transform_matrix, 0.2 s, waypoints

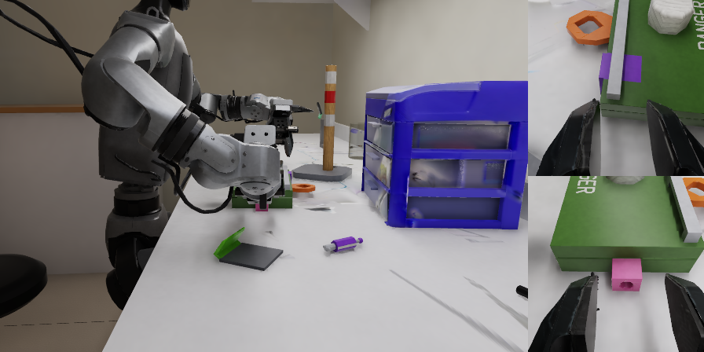R 173 -158 41, 16 89 -43, 98 -18 0, 39. L 253 83 70, -7 -84 -53, -100 6 4, 26. Camera 85 -795 208, 14 97 -21, 99 -14 0
right matrix: 0.071 0.984 0.161 0.173 0.419 -0.176 0.890 -0.158 0.905 0.004 -0.425 0.041; gripper: 0.039
left matrix: -0.002 -0.997 -0.075 0.253 -0.535 0.064 -0.842 0.083 0.845 0.038 -0.534 0.070; gripper: 0.026

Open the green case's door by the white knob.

right matrix: 0.070 0.985 0.156 0.173 0.422 -0.171 0.890 -0.158 0.904 0.003 -0.428 0.041; gripper: 0.038
left matrix: -0.077 -0.987 -0.143 0.256 -0.509 0.163 -0.845 0.066 0.857 0.008 -0.515 0.080
